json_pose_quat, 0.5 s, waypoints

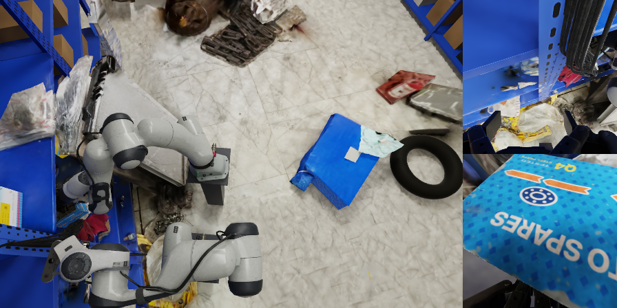R 687 71 150, 74 29 -61, -61 67 -41, 3. L 345 299 380, 45 -1 -89, 0 -100 2, 87. Camera -212 270 1443, 3 -39 -92, -100 -8 0
{"right": {"position": [0.687, 0.071, 0.150], "rotation": [0.441, -0.402, 0.802, -0.038], "gripper": 0.003}, "left": {"position": [0.345, 0.299, 0.380], "rotation": [0.008, 0.973, 0.003, 0.230], "gripper": 0.087}}

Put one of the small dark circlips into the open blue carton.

{"right": {"position": [0.685, 0.070, 0.153], "rotation": [0.441, -0.403, 0.801, -0.038], "gripper": 0.000}}
